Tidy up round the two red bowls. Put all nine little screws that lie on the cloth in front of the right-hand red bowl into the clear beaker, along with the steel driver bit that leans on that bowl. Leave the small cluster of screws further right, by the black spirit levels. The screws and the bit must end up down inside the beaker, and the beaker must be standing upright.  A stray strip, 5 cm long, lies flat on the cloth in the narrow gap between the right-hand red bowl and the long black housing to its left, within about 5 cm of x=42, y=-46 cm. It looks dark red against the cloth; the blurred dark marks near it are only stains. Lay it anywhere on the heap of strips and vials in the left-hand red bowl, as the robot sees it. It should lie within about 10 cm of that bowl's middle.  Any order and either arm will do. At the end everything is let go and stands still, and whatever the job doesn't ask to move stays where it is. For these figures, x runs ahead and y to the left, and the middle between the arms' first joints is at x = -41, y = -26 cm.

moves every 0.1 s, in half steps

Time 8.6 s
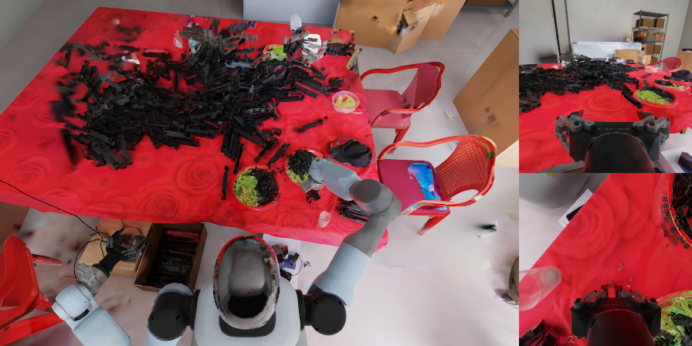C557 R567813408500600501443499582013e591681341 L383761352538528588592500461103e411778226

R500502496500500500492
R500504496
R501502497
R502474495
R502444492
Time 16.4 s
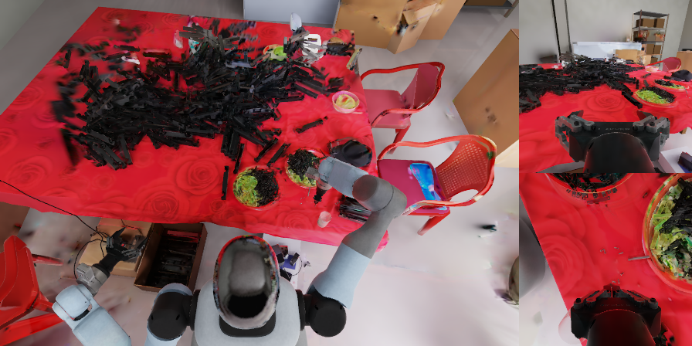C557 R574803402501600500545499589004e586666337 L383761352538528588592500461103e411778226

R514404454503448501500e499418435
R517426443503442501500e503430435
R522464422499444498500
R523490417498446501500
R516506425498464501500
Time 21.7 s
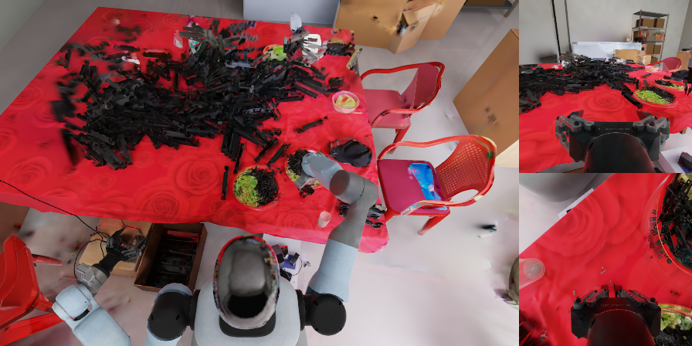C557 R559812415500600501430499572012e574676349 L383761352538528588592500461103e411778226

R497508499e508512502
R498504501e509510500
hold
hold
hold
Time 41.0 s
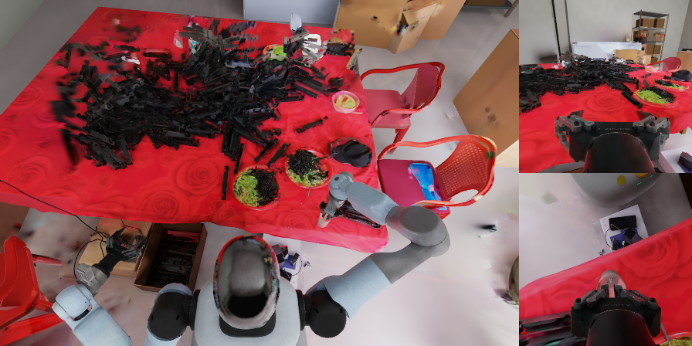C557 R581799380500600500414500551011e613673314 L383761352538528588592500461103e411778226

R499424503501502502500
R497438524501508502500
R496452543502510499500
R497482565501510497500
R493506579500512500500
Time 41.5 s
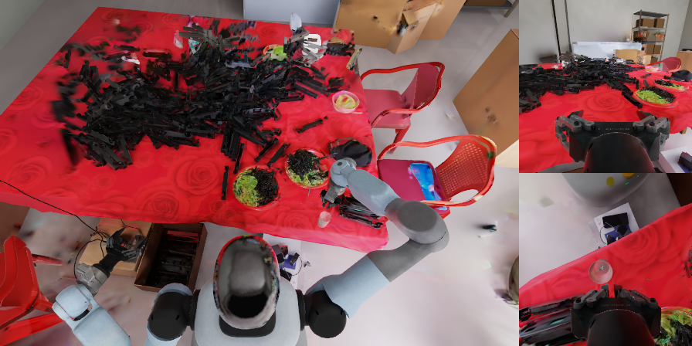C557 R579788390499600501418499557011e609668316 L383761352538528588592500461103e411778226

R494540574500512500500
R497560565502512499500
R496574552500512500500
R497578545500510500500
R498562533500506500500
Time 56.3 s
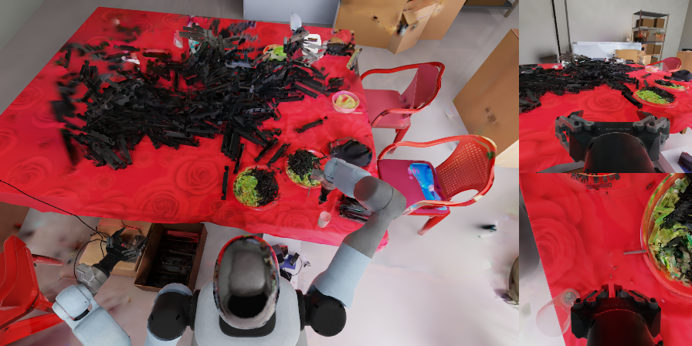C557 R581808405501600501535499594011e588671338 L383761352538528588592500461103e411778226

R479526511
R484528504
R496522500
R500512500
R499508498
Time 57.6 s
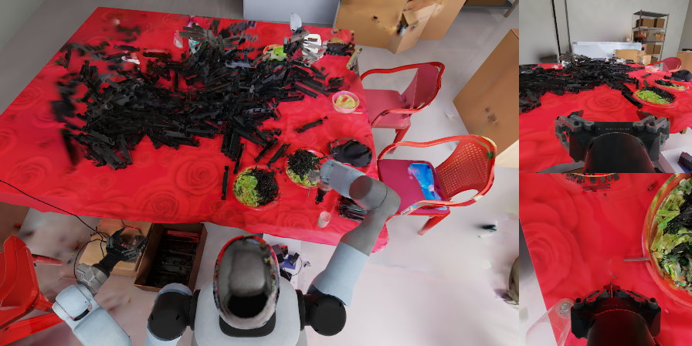C557 R578813407500600501535499594004e587674341 L383761352538528588592500461103e411778226

hold
R501474497
R500446496
R504408482502510499500
R509392463502518499500
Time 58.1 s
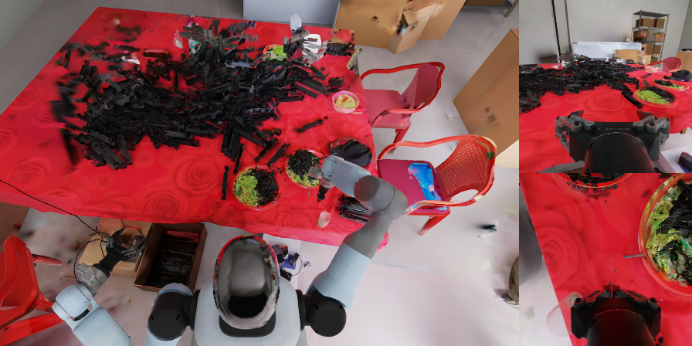C557 R578800404501600501540499592004e588666336 L383761352538528588592500461103e411778226

R508406443500524500500
R505426434500528500500e502426433
R508464418500528500500e497436440
R515488410500524500500
R510504417498516501500
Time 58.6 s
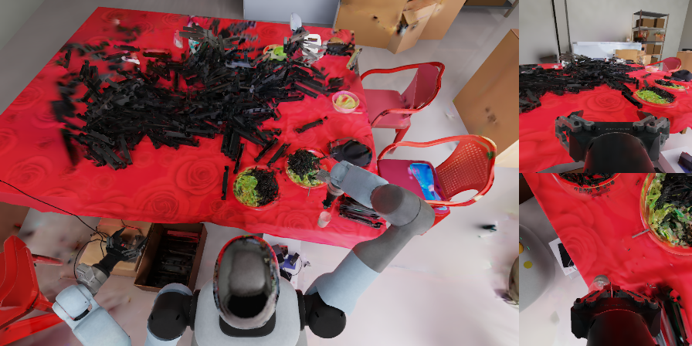C557 R580789386501600501560498580004e591652320 L383761352538528588592500461103e411778226

R505506438498508501500e486468474
R499502469e472474495
R507498487
hold
hold
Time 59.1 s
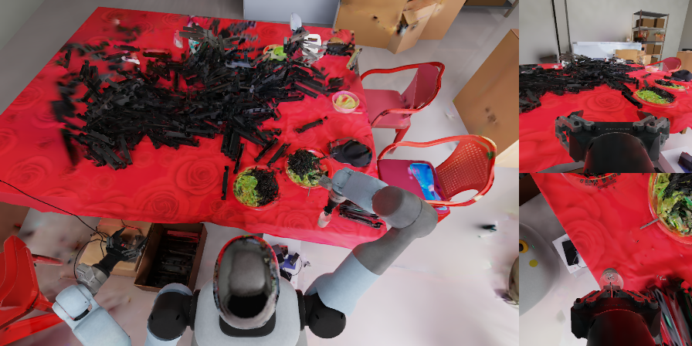C557 R581789380501600500561499579004e589649318 L383761352538528588592500461103e411778226

hold
R503520501
R504542503
R501562497e477520546
R501568497e471522552
R507558496
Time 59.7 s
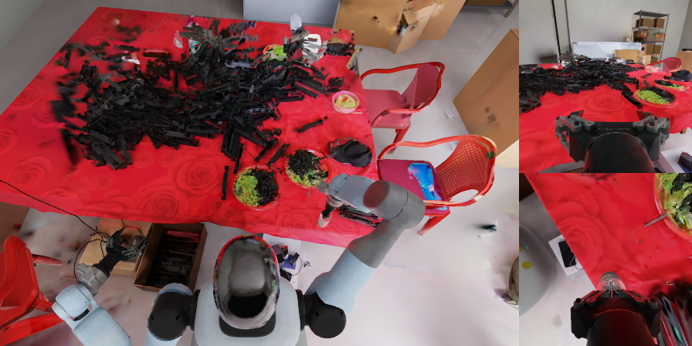C557 R580799381501600501561499579004e586652325 L383761352538528588592500461103e411778226

R504546495
R500522500
R498508501e490502507
Re491498505
hold
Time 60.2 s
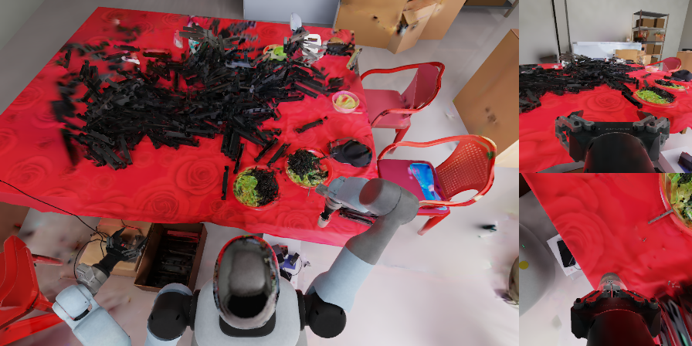C557 R581805380501600501561499579004e585655328 L383761352538528588592500461103e411778226

hold
hold
R502500499500500500509
R502498499500500500509
R500472500500500500506
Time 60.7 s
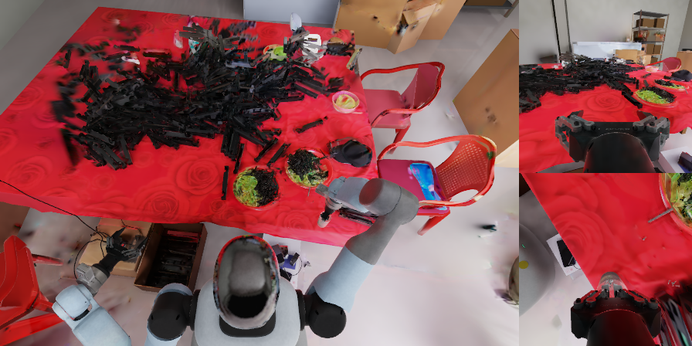C557 R581804380501600500562499579011e585654328 L383761352538528588592500461103e411778226

R500448500e477462478
R500428504502502499500e468452470
R500424504502506499500
R497436524500512500500
R492452543500516500500
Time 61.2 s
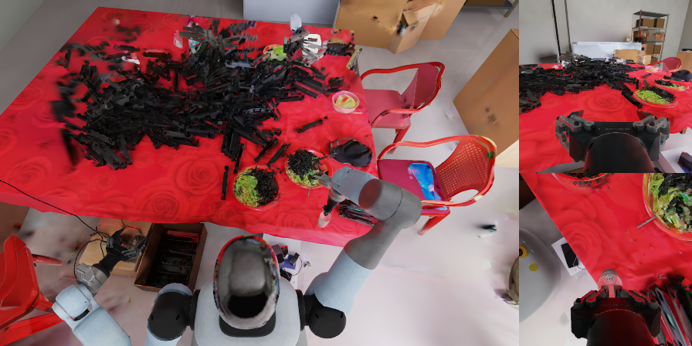C557 R580789382501600500567500574011e579647323 L383761352538528588592500461103e411778226

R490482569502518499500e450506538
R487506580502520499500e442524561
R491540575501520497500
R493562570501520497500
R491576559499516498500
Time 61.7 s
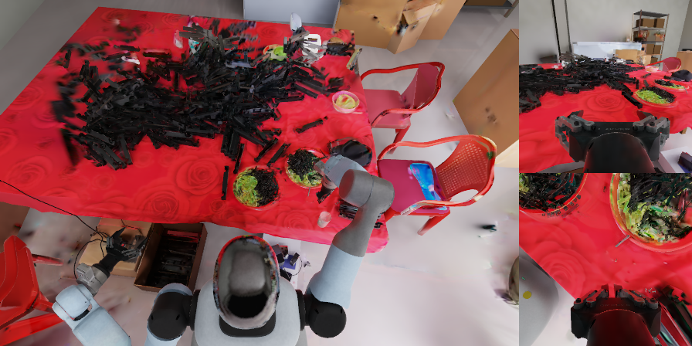C557 R577796400501600500579499561011e571655336 L383761352538528588592500461103e411778226

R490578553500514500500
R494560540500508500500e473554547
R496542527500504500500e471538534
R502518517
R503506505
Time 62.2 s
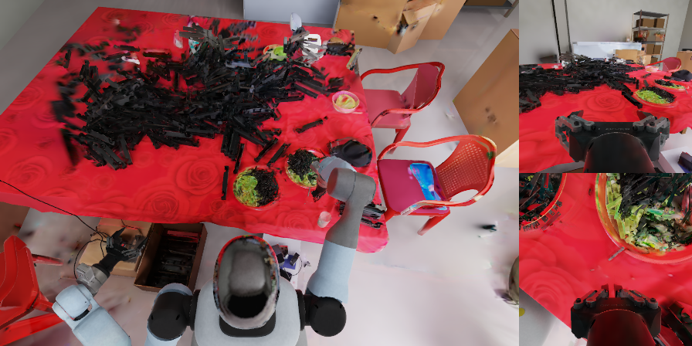C557 R576808407501600500583499556011e567666346 L383761352538528588592500461103e411778226

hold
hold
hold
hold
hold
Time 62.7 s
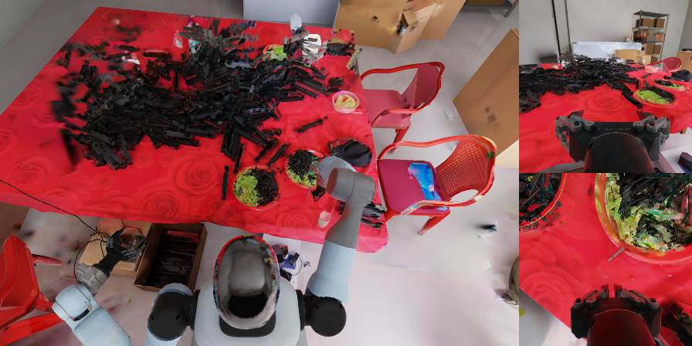C557 R576807407501600500583499556011e567666346 L383761352538528588592500461103e411778226

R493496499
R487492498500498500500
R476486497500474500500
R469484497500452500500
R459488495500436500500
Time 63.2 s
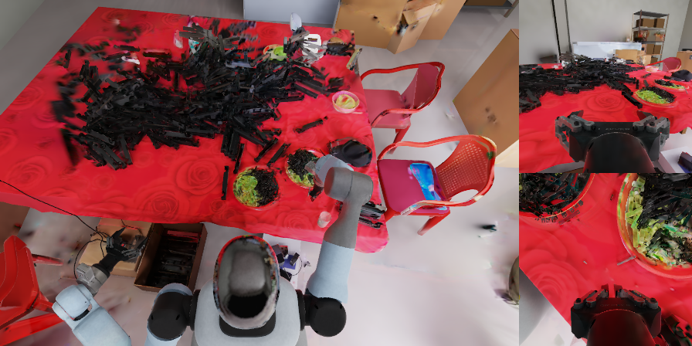C557 R572805407501600501571499570011e564664345 L383761352538528588592500461103e411778226

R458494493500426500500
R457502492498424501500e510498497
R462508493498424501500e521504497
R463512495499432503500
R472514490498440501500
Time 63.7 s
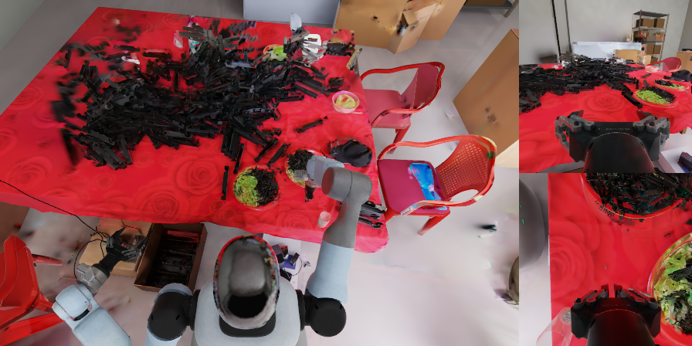C557 R563806407501600502510498599011e563663345 L383761352538528588592500461103e411778226

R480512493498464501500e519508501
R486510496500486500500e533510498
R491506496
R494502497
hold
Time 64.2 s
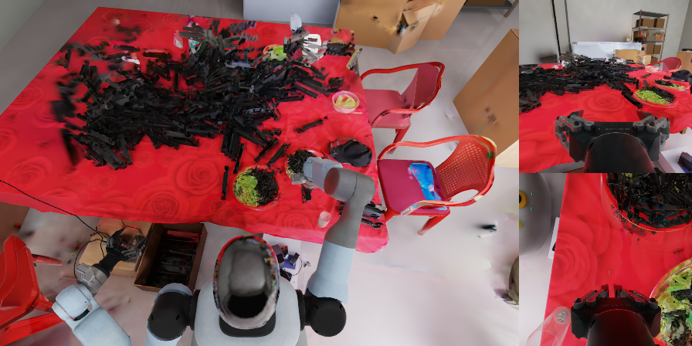C557 R559807406501600501493499600011e566665346 L383761352538528588592500461103e411778226

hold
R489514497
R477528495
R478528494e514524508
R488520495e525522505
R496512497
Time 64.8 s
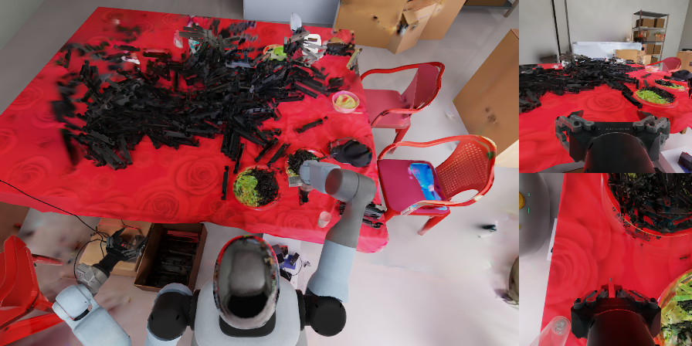C557 R556812405501600501493499600011e568668347 L383761352538528588592500461103e411778226

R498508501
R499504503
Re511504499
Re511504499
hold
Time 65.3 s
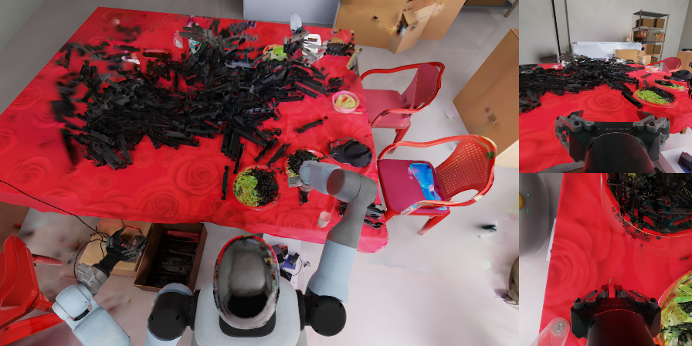C557 R556813406501600502493498600011e570669347 L383761352538528588592500461103e411778226

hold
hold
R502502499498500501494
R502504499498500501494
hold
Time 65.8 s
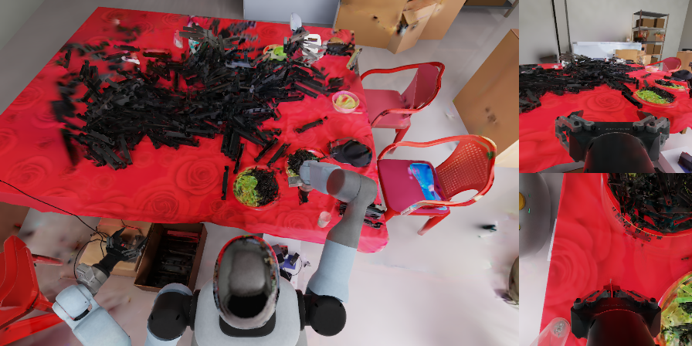C557 R556813406500600501493499600003e570669347 L383761352538528588592500461103e411778226

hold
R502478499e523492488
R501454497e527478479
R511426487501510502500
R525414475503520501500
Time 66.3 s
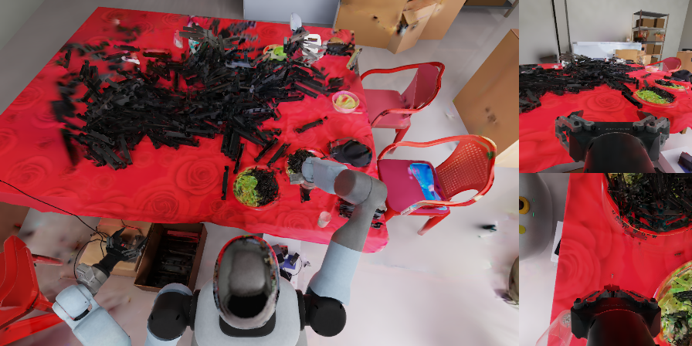C557 R557806404500600501495499600002e574666343 L383761352538528588592500461103e411778226

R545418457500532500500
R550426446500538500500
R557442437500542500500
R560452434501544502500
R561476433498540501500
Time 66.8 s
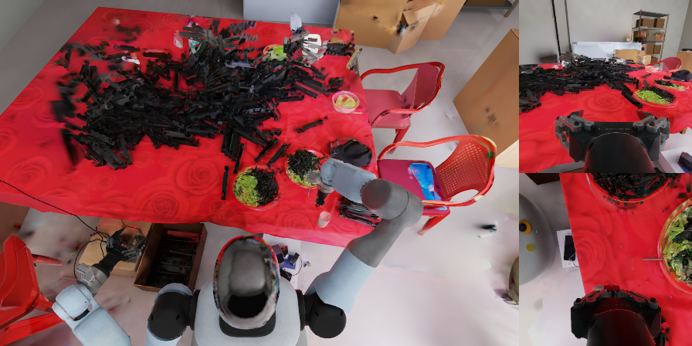C557 R573789389501600501534499594002e586652325 L383761352538528588592500461103e411778226

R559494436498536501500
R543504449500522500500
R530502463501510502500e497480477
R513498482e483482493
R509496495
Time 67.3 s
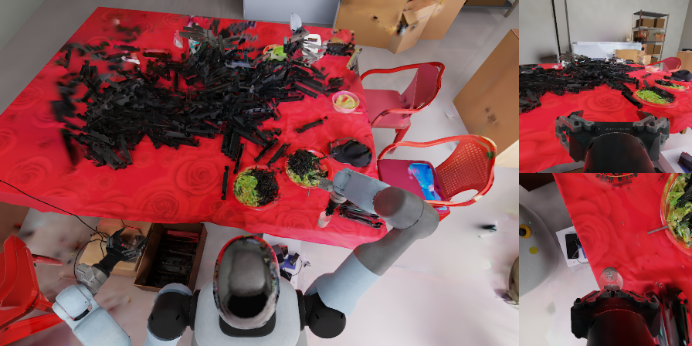C557 R581790380501600501547499588002e590649317 L383761352538528588592500461103e411778226

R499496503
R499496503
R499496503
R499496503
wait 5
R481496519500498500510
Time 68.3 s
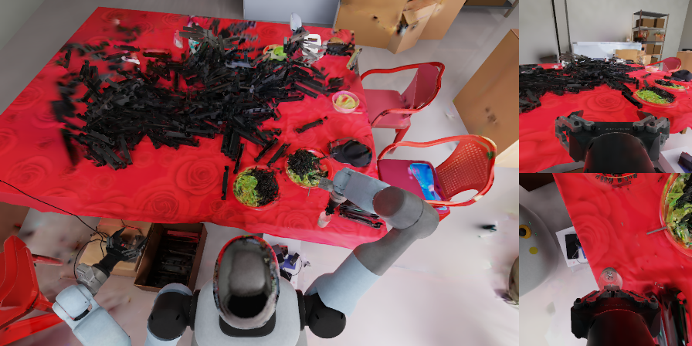C557 R581789381500600501547499588003e589649318 L383761352538528588592500461103e411778226

R463494536500496500510
R442502557499484498508
R433512566499474498500e436516567
R436540567500466500500e441532575
R447564558500466500500
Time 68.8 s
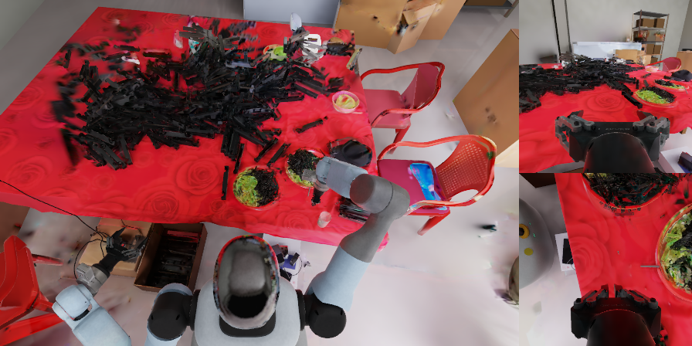C557 R567791394501600501531498595012e578652330 L383761352538528588592500461103e411778226

R453578548499468498500
R451576547500468500500
R461560537500480500500
R476544527500490500500
R488520516e505524513
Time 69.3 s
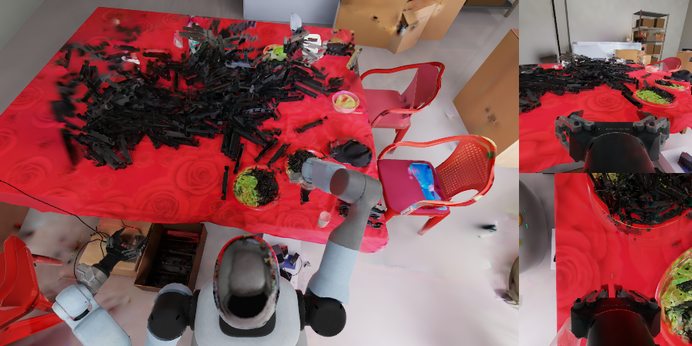C557 R557807404501600501509499600012e571665344 L383761352538528588592500461103e411778226

R497508506e511512503
hold
hold
R501502497
R501502497
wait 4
R488514499
R479528500
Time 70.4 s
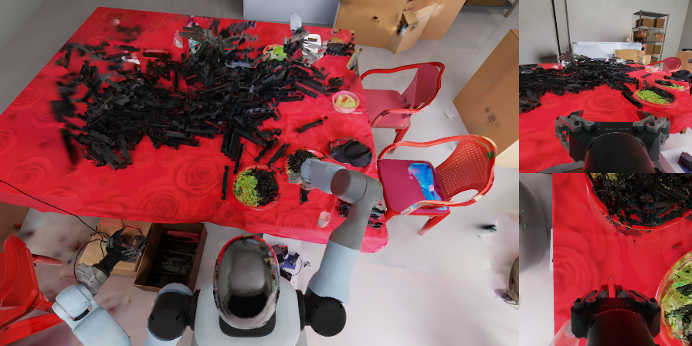C557 R556809405501600501509499600012e572667345 L383761352538528588592500461103e411778226

R482526501
R490518503
R498510505e514514504
R497506504e517514502
R497502504
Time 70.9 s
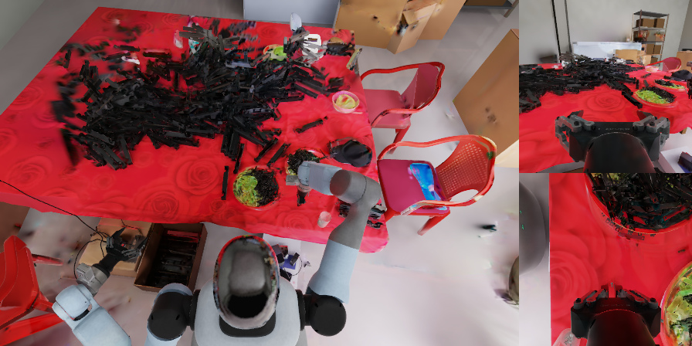C557 R554813405501600501509499600012e573670346 L383761352538528588592500461103e411778226

hold
hold
hold
R500504500500500500493
R500504500500500500493
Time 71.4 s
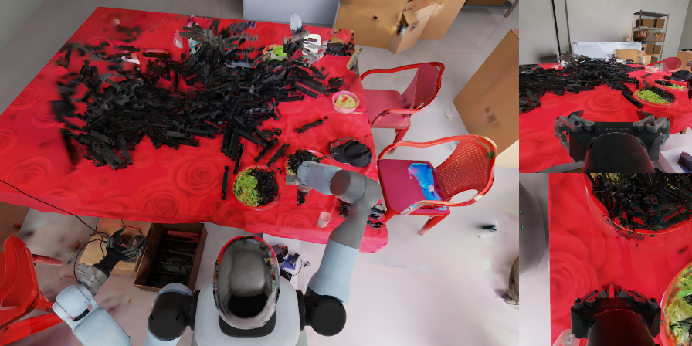C557 R554813405501600501509499600007e573670346 L383761352538528588592500461103e411778226

R500504500
hold
R502478499
R504454498e516476480
R518426488500510500500e533454460
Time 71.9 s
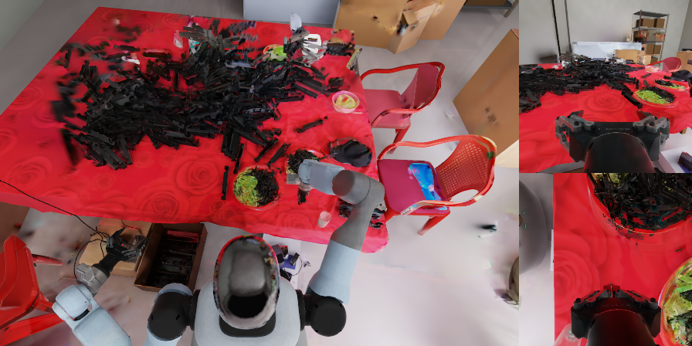C557 R555808404501600501510499599004e575667343 L383761352538528588592500461103e411778226

R530414475501518502500
R543418458500528500500
R554428448500534500500
R562442439500536500500
R568450436500538500500e528446426
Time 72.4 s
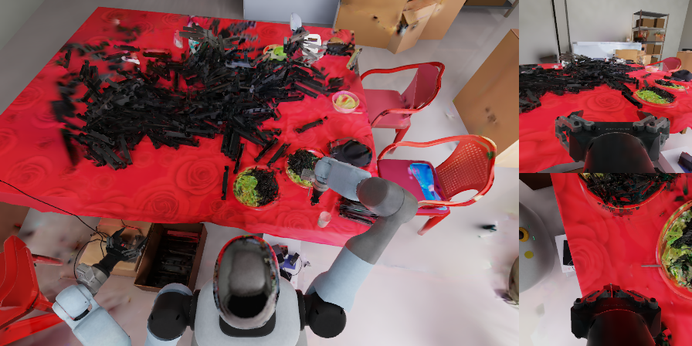C557 R567791394501600501535499594004e586656329 L383761352538528588592500461103e411778226

R565474435500534500500e515454440
R569492438502530499500
R551504447500518500500
R532502462500508500500e490480482
R514498483e476480497
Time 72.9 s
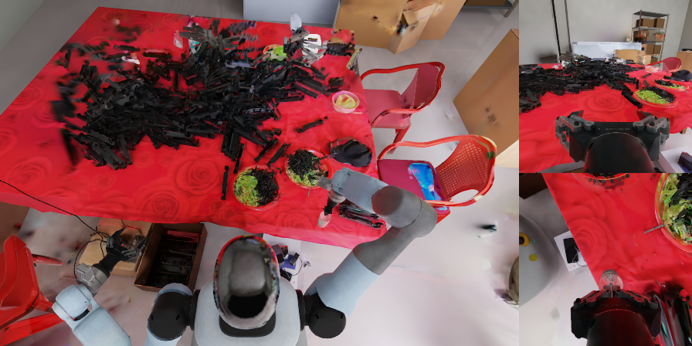C557 R581790380501600501554499584004e589649318 L383761352538528588592500461103e411778226

R509496495
R500496500
R498496501
R498496501
R499496503
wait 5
R500520500
R498542501
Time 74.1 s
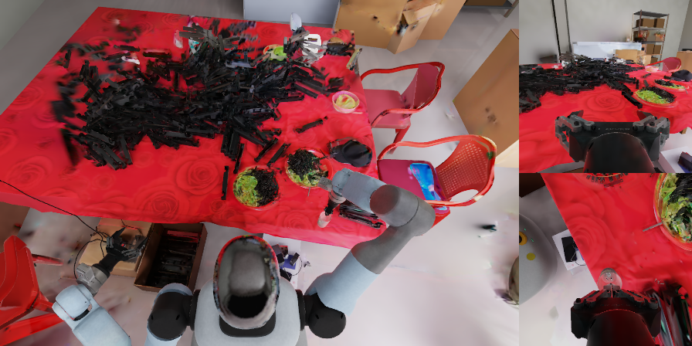C557 R581791380502600502554498584004e588649319 L383761352538528588592500461103e411778226

R498562496e489528542
R498570496e487532548
R504560495
R502546495
R500524500
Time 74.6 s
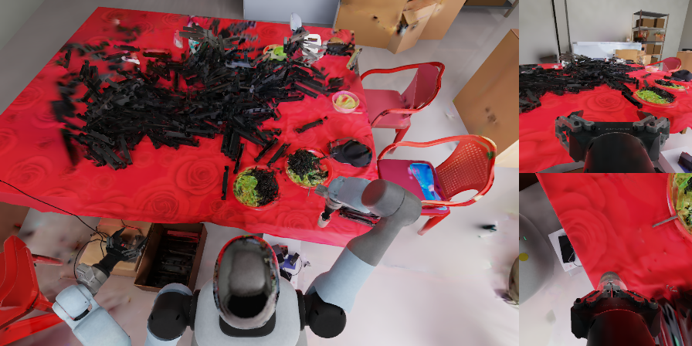C557 R581804380502600501554498584004e587655327 L383761352538528588592500461103e411778226

R499510498
hold
hold
hold
R500502500498500501509
R500500500498500501509
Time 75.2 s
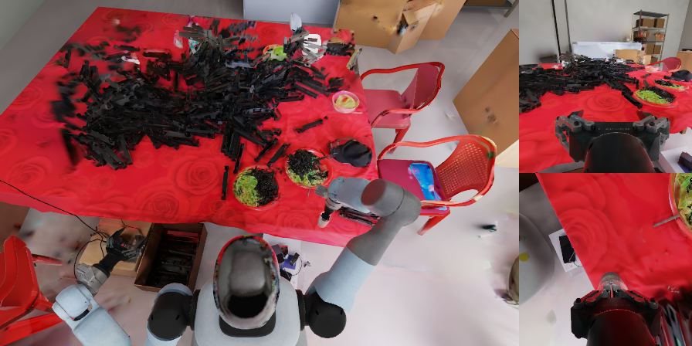C557 R581805380501600501554499584008e587655327 L383761352538528588592500461103e411778226

R500478500500500500507
R500458500
R501438502e476458472
R503430501e469454469
R498434513502508499500
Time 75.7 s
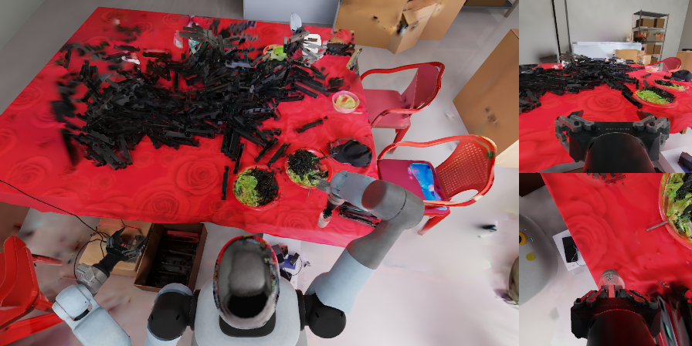C557 R581793380501600501555499583012e583648323 L383761352538528588592500461103e411778226

R493444524503518501500
R485468544508538502500
R481484561512556505500e470494516
R475510571513566507500e456506540
R480526581513572502500
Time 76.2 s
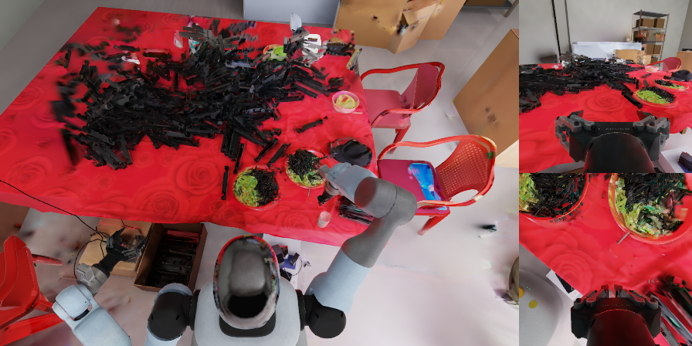C557 R575789394499599510588496548012e578647325 L383761352538528588592500461103e411778226

R477546579512572505500
R472556579513570507500e464542563
R477556567509560504500e471546556
R481550558508552502500
R484536545506530503500
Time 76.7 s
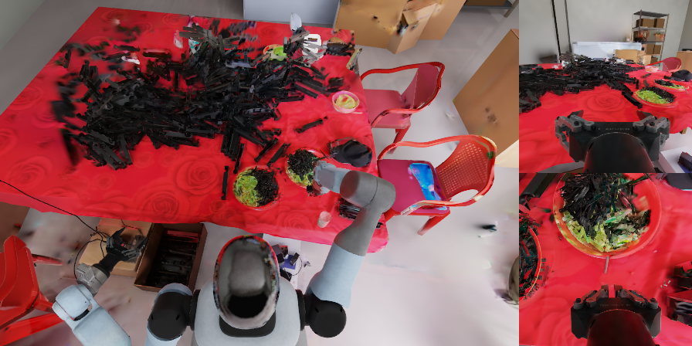C557 R570800411503598519600497495012e574657337 L383761352538528588592500461103e411778226

R482526530502508504500
R490510519
R496502509e513510500
Re512504498
hold
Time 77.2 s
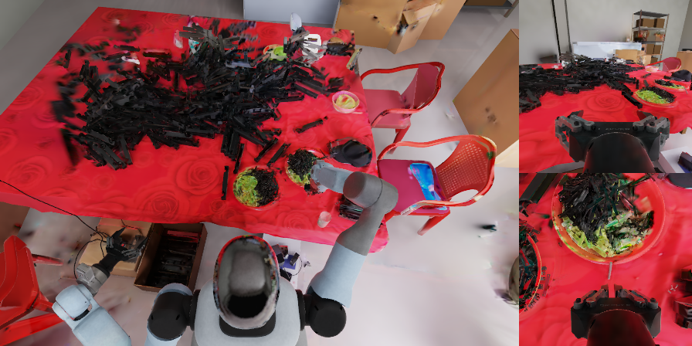C557 R568803414503598520600499491012e579663339 L383761352538528588592500461103e411778226

hold
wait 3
R502510520502502499508
R504522541502504499508
R503528544502504499505e520552521
R503526539503506501500e529552516
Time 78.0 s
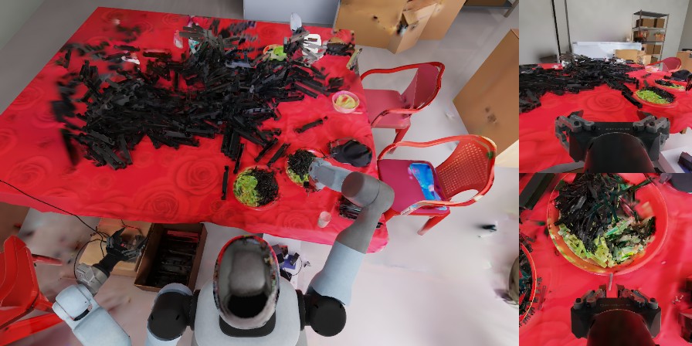C557 R569808421504598521599498489019e580669342 L383761352538528588592500461103e411778226

R501516522
R500504509
hold
hold
hold
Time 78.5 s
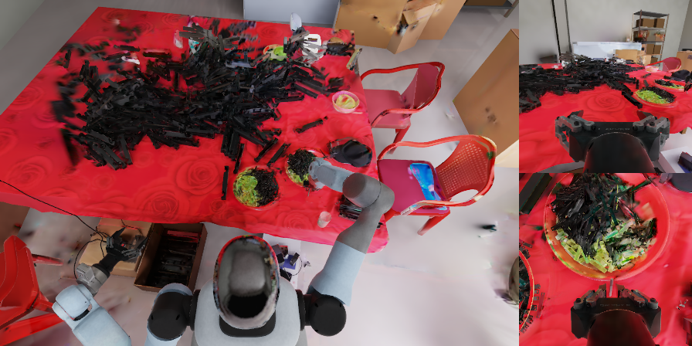C557 R569809423504598521599499487019e582672343 L383761352538528588592500461103e411778226

R500498500500500500486
R500500500500500500486
R501500502500500500492e519512497
Re519512497
R500478491
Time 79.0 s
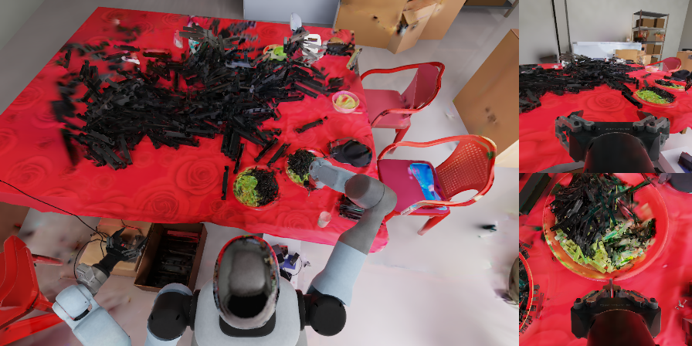C557 R569808423504598521599499487006e585672341 L383761352538528588592500461103e411778226

R502452483
R512428459502496499505e554460441
R520422432502494499500e572454418
R514424417501490502500
R513426415503486501500
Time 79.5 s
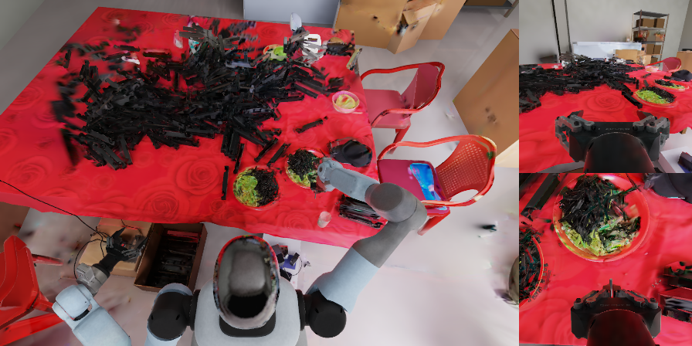C557 R574791409503597523600499492006e596661325 L383761352538528588592500461103e411778226

R521442409504486500500
R521454404503486501500
R518480404503486501500e536474407
R519496410504488500500e522474420
R516506425499492498500
